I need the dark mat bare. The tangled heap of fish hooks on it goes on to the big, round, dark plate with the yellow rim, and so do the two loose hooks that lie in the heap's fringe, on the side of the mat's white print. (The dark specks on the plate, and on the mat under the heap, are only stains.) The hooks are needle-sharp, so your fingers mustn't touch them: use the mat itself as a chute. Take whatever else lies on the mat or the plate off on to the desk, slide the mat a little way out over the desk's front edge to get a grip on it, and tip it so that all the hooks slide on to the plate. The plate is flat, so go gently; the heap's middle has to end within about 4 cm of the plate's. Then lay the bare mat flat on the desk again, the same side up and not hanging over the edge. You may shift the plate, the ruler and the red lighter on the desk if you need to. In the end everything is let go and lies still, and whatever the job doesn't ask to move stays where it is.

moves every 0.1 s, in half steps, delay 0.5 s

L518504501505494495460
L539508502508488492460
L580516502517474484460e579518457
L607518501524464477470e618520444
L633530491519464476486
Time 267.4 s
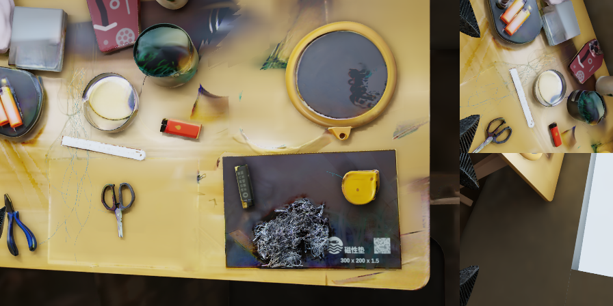C579 R611679267469558575592501538095e576636153 L366681243528583548586500450095e414632156

L635528496516462479493
L640530493502472492500e521432365
L649542477486478498500e506430388
L657536483483484502500
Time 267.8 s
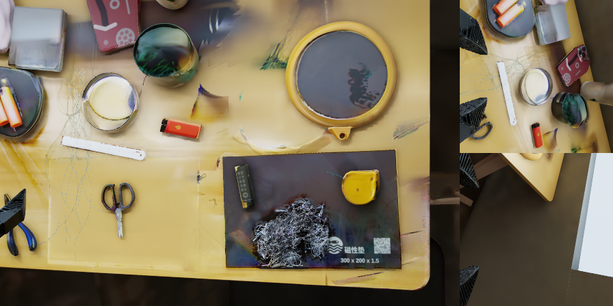C579 R611679267469558575592501538095e576636153 L377683245527575560592497462056e423634151

L653530490483484504500
L653524498483484504500e516490488
L653524500484484504500e511504505
L652524502484484504500
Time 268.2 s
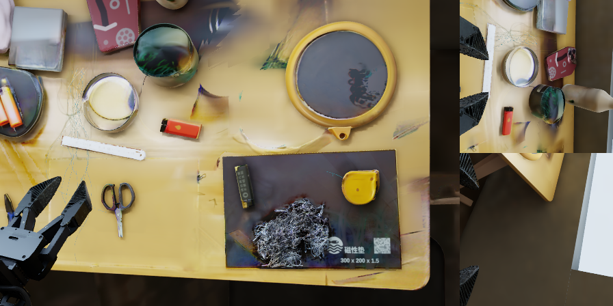C579 R611679267469558575592501538095e576636153 L401688245515568572599490488046e438629132

L652524502485484502500
L640522510489486501500
L623532505491490502500
L585528508
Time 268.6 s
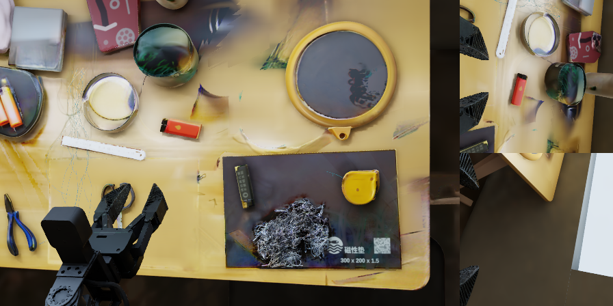C579 R611679267469558575592501538095e576636153 L432696243499578563600496507045e442625126

L557522504e490514522
L522510504e486508513
L508504502
L501498504
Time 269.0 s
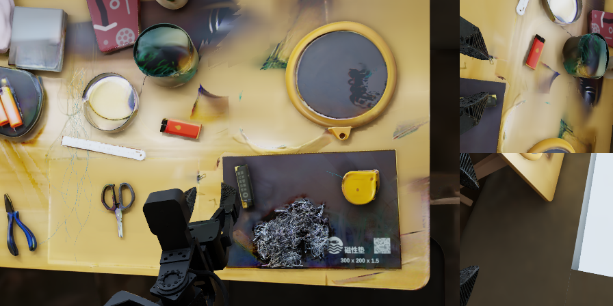C579 R611679267469558575592501538095e576636153 L455701243490583555598500518045e445629130

hold
hold
hold
hold
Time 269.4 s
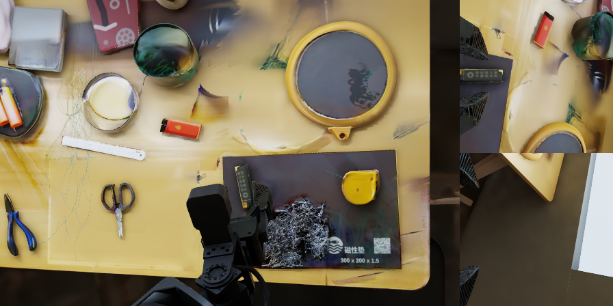C579 R611679267469558575592501538095e576636153 L465705243490584554598500519045e445631134

hold
L500512500
L498522499
L499540498
L498552499e460508519
L501546496e453510523
L496530499
L502514501
L502508501e471504515
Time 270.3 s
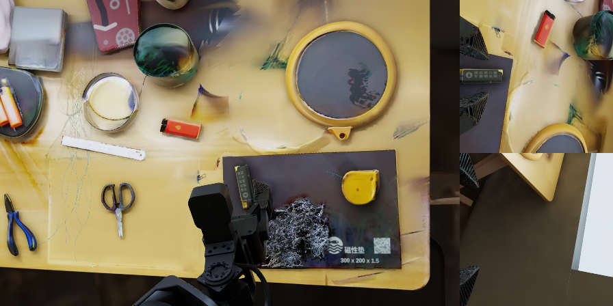C579 R611679267469558575592501538095e576636153 L464708244489583554598500519045e444631135

L501504502e471504515
hold
hold
hold
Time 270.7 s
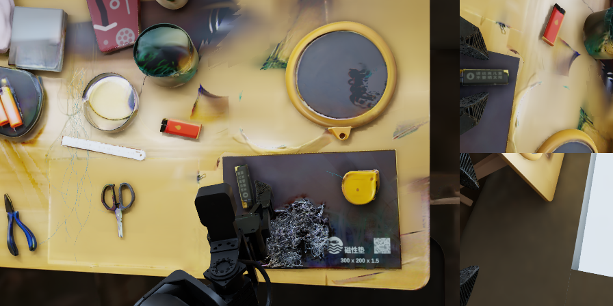C579 R611679267469558575592501538095e576636153 L464715243489584554598500519045e438632137

hold
L500500500498500499460
L500500500498500499460
L498498501500500500464
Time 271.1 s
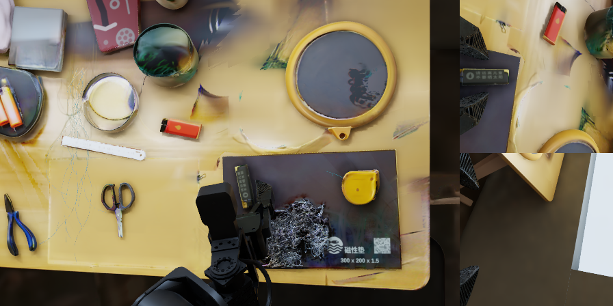C579 R611679267469558575592501538095e576636153 L464716244489584554598500519045e434633139

L500498500500500500480
L500498500500500500480
L500500500500500500480
hold
hold
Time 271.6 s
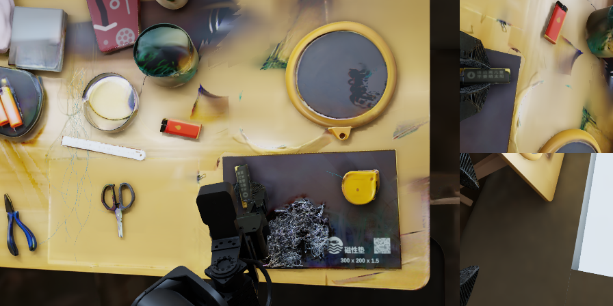C579 R611679267469558575592501538095e576636153 L464716243490584553598500518021e434633139

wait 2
L500484500
L500468500
L490444491500506500490
L480430480500512500490e433478489
L445446457502530501490e370444477
L420470436502550501490
L393492410499558504490
L389500401498562506490
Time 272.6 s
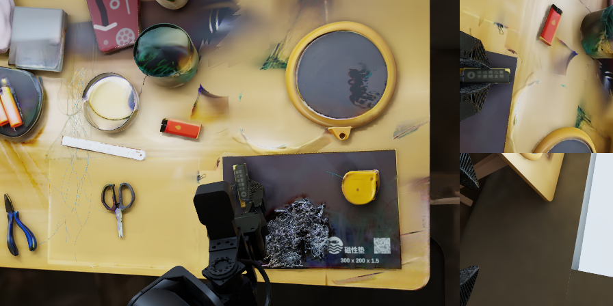C579 R611679267469558575592501538095e576636153 L464712243490584553598500517021e432631138

L394516400497560505490
L405526405495554505490
L429552430495534505490e472446505
L458570454495518503490e502506501
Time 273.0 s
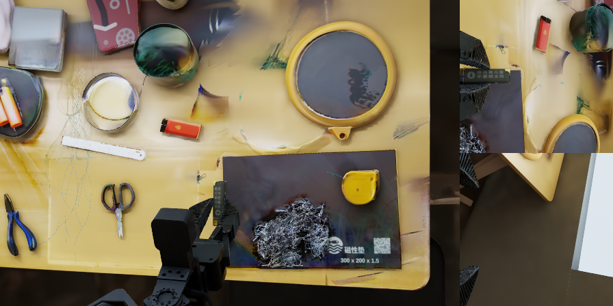C579 R611679267469558575592501538095e576636153 L454702235506583555600498492021e409618135

L487562480
L497546497
L503524503
L501512502
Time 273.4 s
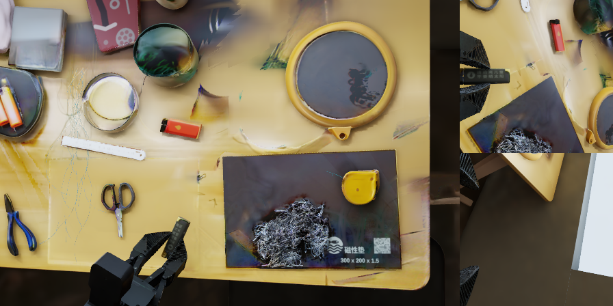C579 R611679267469558575592501538095e576636153 L436705219526583549589500454021e385592135

L501504502
hold
hold
hold
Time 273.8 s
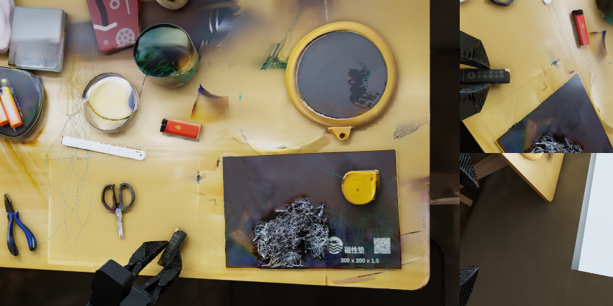C579 R611679267469558575592501538095e576636153 L432715215527584547586500449021e386594136

hold
hold
L500500500500500500540
L500498500500500500540
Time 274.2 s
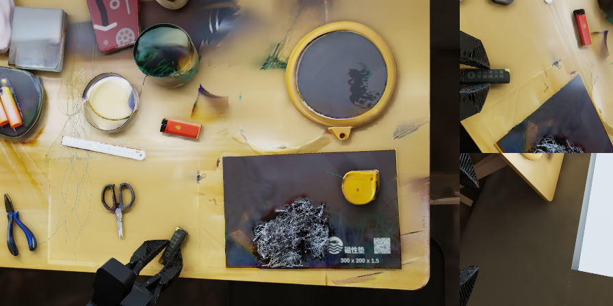C579 R611679267469558575592501538095e576636153 L432716215527584547586500449021e387595136

L500494500500500500540
L500490500500500500538
L501468498500500500525
L501450498499500502516
L520438511499500502506
L538436520
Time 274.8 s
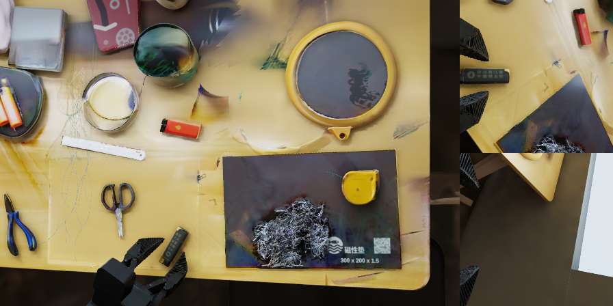C579 R611679267469558575592501538095e576636153 L432716215528584547586500449049e386595136

L571448543
L595464558e519570523
L615468573e537604534
L622468581505502495500
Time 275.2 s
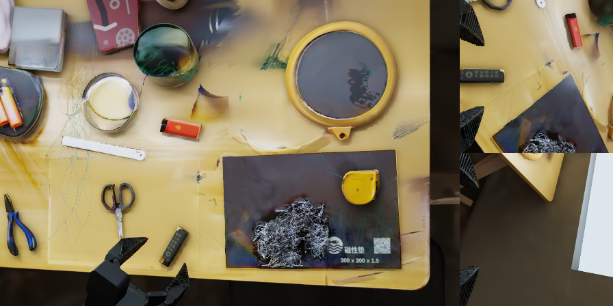C579 R611679267469558575592501538095e576636153 L433709216527584547587500450080e385592136

L620472579505508497500
L615476573502512501500
L609484557501528504500
L604490546498542508500
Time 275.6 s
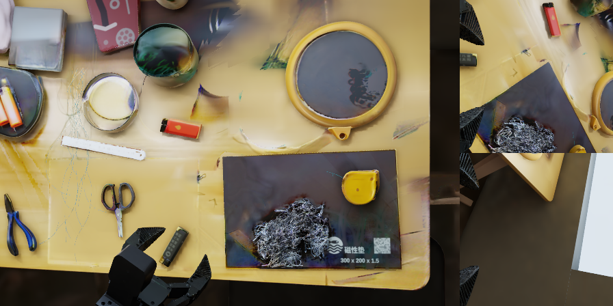C579 R611679267469558575592501538095e576636153 L446702222526585545587500450081e387598139

L591500532495554513500e535548645
L591500530495560513500
L586504526496562515500
L584506526495562517500
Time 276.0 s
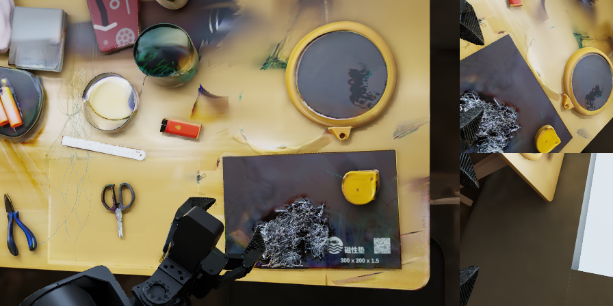C579 R611679267469558575592501538095e576636153 L469699234528586543583500444081e397620153

L583506524495560517500
L582506525495560517500
L572514525498550516500
L565520529501538513500
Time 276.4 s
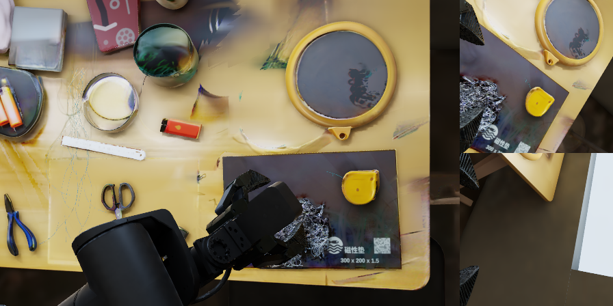C579 R611679267469558575592501538095e576636153 L488700238535590525555501417081e405628181

L545522516500520508500
L528518511501508504500
L512512503e513490514
L501504502e501490511
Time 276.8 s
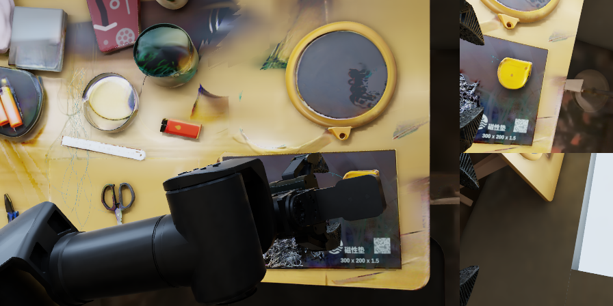C579 R611679267469558575592501538095e576636153 L506702240532595505517500401081e417624212

L496500507
hold
hold
hold
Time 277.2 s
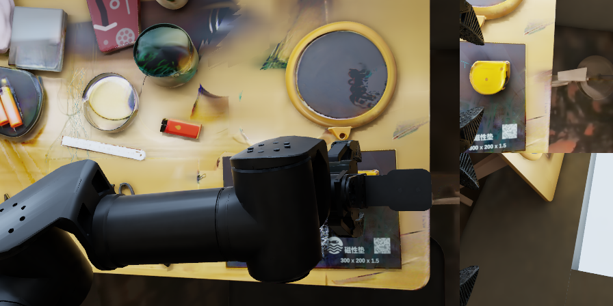C579 R611679267469558575592501538095e576636153 L515706242528596500503500400081e428619223

L498512499
L499524498
L499546496500502500500
L501560490
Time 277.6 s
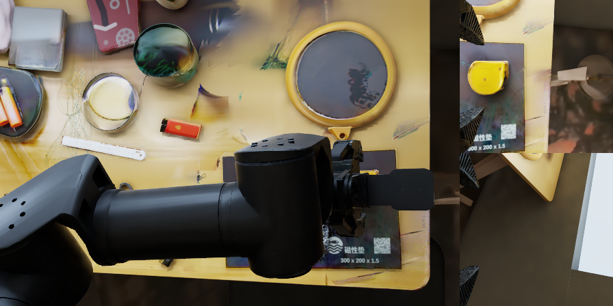C579 R611679267469558575592501538095e576636153 L515706243528596501503500400081e428618224

L497552487498504501500
L499536489
L499520496
L501510496
L502504492
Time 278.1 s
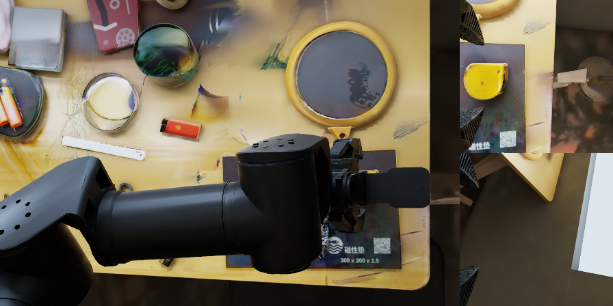C579 R611679267469558575592501538095e576636153 L515712244528596502502501400081e428619224

L502502492
L502502494
L502502494
L502502494
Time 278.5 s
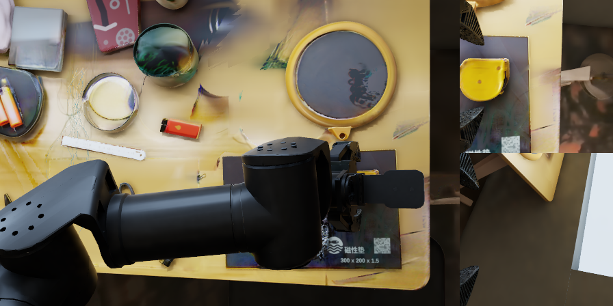C579 R611679267469558575592501538095e576636153 L514718243528596501501501400081e429620223

L501500496
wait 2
L502500499500500500460
L502500501500500500460
L500500500500500500460
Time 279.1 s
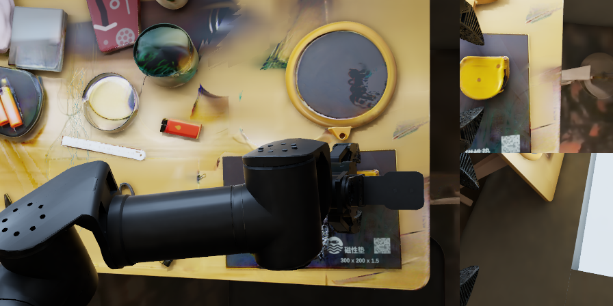C579 R611679267469558575592501538095e576636153 L514719242528596500501500400081e429620223

L498500501500500500460
L498500501500500500460
L499500502500500500460
hold
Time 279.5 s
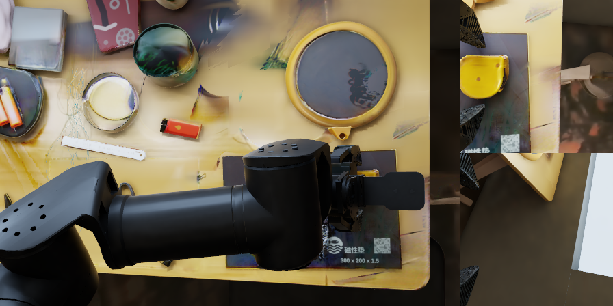C579 R611679267469558575592501538095e576636153 L515719242528596500501500400067e430620223

hold
hold
hold
L500486500
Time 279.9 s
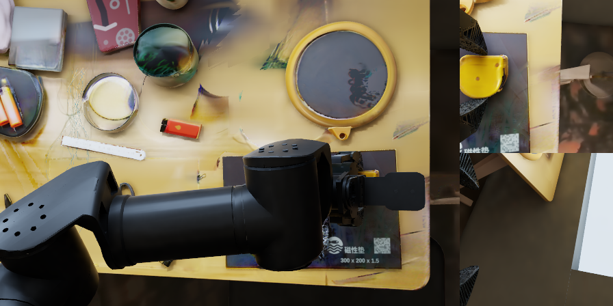C579 R611679267469558575592501538095e576636153 L515718242528596500501500400058e429620223

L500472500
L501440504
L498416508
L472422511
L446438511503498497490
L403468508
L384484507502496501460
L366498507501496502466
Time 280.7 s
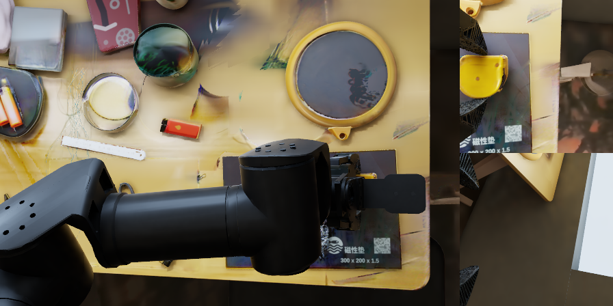C579 R611679267469558575592501538095e576636153 L513712241527596499501499400058e427619224

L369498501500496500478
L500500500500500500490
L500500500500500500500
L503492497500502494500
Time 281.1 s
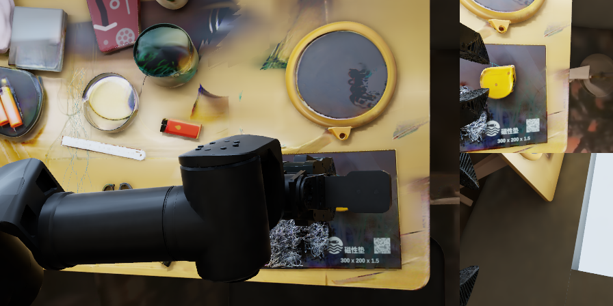C579 R611679267469558575592501538095e576636153 L500702242528596500502500400028e414613223

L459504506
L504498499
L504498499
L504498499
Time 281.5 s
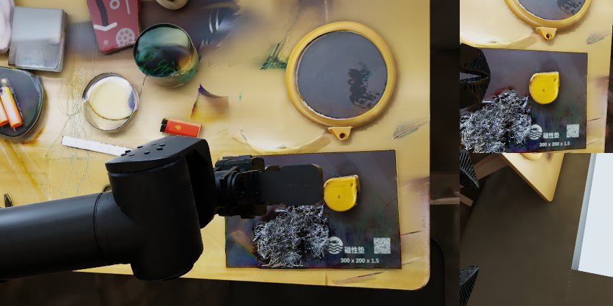C579 R611679267469558575592501538095e576636153 L485702243527596501504500400000e400606218

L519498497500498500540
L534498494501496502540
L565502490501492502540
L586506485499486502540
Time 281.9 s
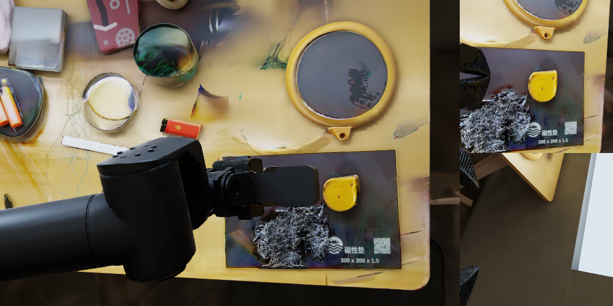C579 R611679267469558575592501538095e576636153 L482702243528596501504499400000e399606217

L596512481498488501540
L589518482498490501533
L561520487499494502519
L536518489498496499508
L511512497
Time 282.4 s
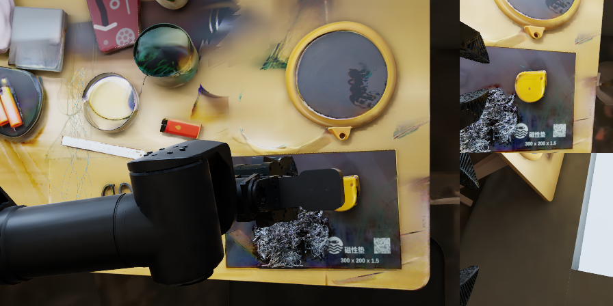C579 R611679267469558575592501538095e576636153 L491702242525597503509501400042e407612219

L504504501
L502500501
hold
Le500494506
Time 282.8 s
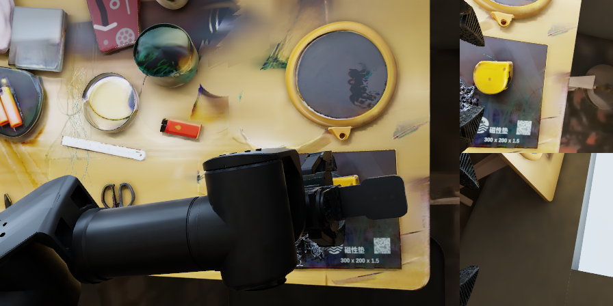C579 R611679267469558575592501538095e576636153 L506705239524597504514501401079e423622218

Le500494506
L498500508
L498502501
hold
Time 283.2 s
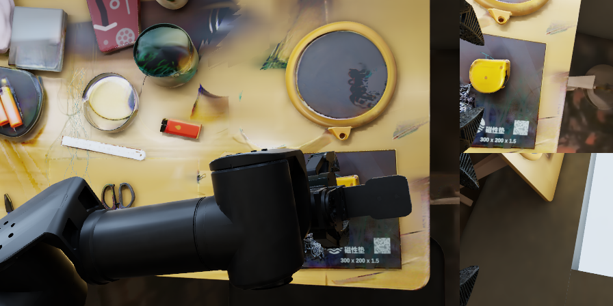C579 R611679267469558575592501538095e576636153 L507706239524597504515500401080e424623218

hold
hold
hold
hold
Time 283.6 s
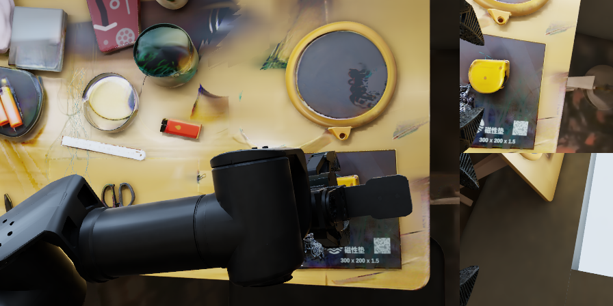C579 R611679267469558575592501538095e576636153 L507706239525597504515500401080e424622218

hold
L500512500
L500526500500502500500
L496546499499504502500
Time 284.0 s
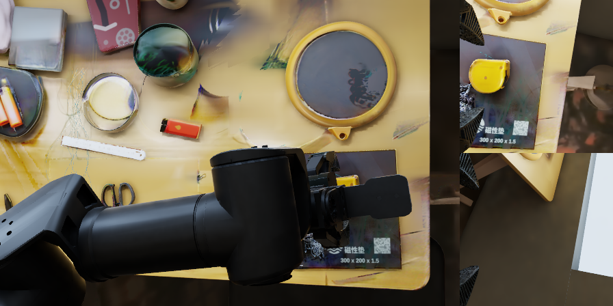C579 R611679267469558575592501538095e576636153 L507706239524597504515500401080e424622219

L496560499499506502500
L497550497
L497536495
L502518499
L501510496e506494510
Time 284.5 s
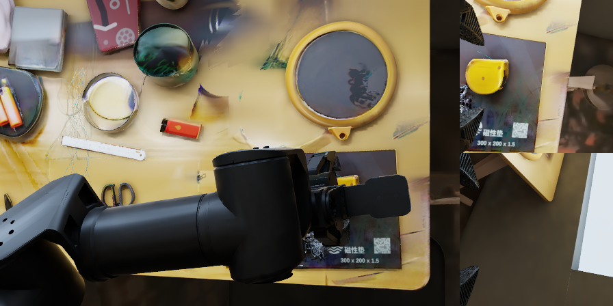C579 R611679267469558575592501538095e576636153 L507709240525597504514500401080e424622219

L503504495e504494509
hold
hold
hold
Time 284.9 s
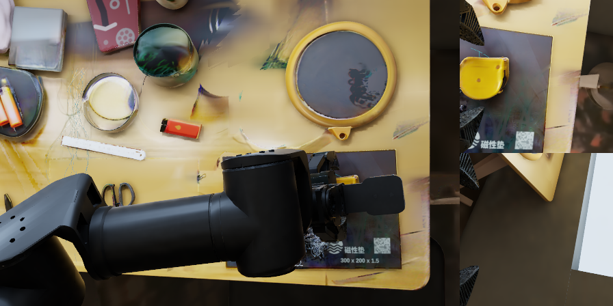C579 R611679267469558575592501538095e576636153 L506718240524597504512501401080e424622219

hold
L502500501500500500460
L502500501500500500460
L500500500500500500460
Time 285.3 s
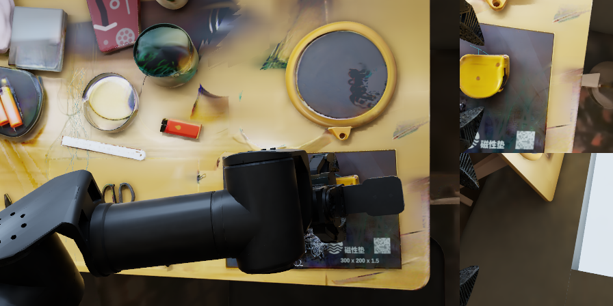C579 R611679267469558575592501538095e576636153 L507719239524597503512500401080e425621220

L500500500500500500460
L500500500500500500460
L500500500500500500460
hold
hold
